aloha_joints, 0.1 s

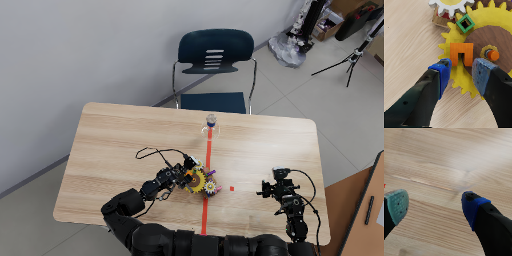R joints -13 43 5 101 41 9 -46, 299 -251 151, 62 16 -77, 24 -97 0, 50. L joints -35 -42 62 93 -49 0 49, 304 89 108, 34 -33 -88, -69 -72 0, 21. Camera -28 50 1249, 44 3 -90, 9 -100 1
[-0.606, -0.737, 1.090, 1.616, -0.862, 0.009, 0.848, 0.23, -0.235, 0.749, 0.084, 1.764, 0.724, 0.164, -0.805, 0.53]

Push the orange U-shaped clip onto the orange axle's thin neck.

[-0.597, -0.736, 1.093, 1.629, -0.862, 0.029, 0.844, 0.00, -0.235, 0.749, 0.084, 1.764, 0.724, 0.164, -0.805, 0.54]
